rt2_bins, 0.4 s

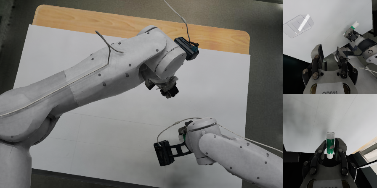R 370 -122 75, 19 8 -98, 88 44 21, 24. L 464 -20 225, -2 -11 -99, -60 -79 10, 44. Camera 175 -1 1158, 27 4 -96, 14 -99 0

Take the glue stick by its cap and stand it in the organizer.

0 147 161 145 72 71 210 230 128 128 128 128 128 128 164
